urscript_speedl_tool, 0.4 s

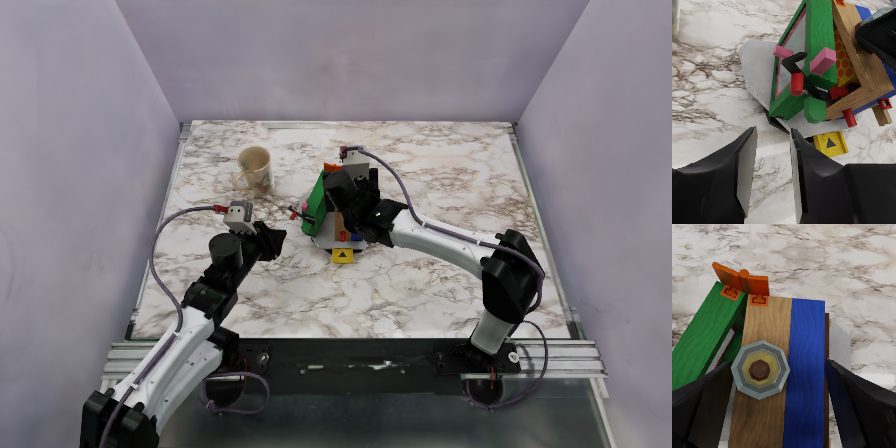R 40 763 532, -6 43 90, 100 -5 9, 76. L -137 790 427, 37 24 90, 87 -42 -24, 27. Camera 951, 1 87 50, 100 -1 0

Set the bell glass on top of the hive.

speedl(in_tool([-0.001, 0.000, 0.000, 0.54, 0.11, -0.23]), a=5) # right
rq_move(18) # right
speedl(in_tool([0.000, 0.000, 0.000, 0.00, 0.00, 0.00]), a=5) # left
rq_move(170) # left
